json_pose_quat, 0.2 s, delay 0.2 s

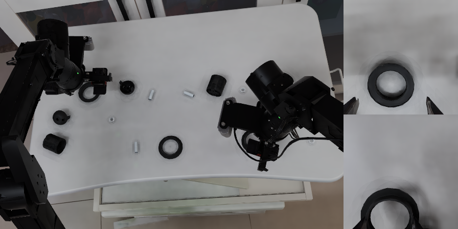R 297 -49 44, 6 25 -97, 97 -25 0, 42. L 429 349 44, 25 0 -97, -1 -100 -1, 69. Camera 0 11 849, 40 14 -90, 5 -99 -13
{"right": {"position": [0.297, -0.049, 0.044], "rotation": [0.082, -0.783, -0.608, -0.102], "gripper": 0.042}, "left": {"position": [0.429, 0.349, 0.044], "rotation": [0.003, -0.992, 0.007, -0.126], "gripper": 0.069}}

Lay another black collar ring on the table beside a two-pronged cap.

{"right": {"position": [0.294, -0.042, 0.029], "rotation": [0.089, -0.726, -0.675, -0.097], "gripper": 0.000}, "left": {"gripper": 0.070}}
